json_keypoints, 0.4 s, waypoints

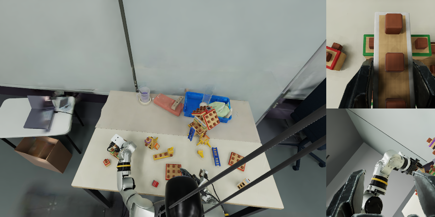R 207 -41 172, 53 73 43, 61 2 -79, 49. L 371 340 92, 35 61 -71, 86 -50 0, 32. Camera -103 78 1016, 66 -1 -75, 2 -100 3
{"right": {"points": [143.5, -129.0, 120.2, 185.8, -41.8, 199.0, 228.3, -40.5, 144.3]}, "left": {"points": [329.0, 266.9, 176.9, 393.4, 327.0, 91.5, 348.9, 352.9, 91.6]}}

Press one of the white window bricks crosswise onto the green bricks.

{"right": {"points": [143.6, -128.9, 120.4, 185.8, -41.8, 199.2, 228.3, -40.4, 144.6]}, "left": {"points": [330.3, 269.7, 170.4, 381.4, 339.3, 86.5, 364.0, 349.3, 86.6]}}
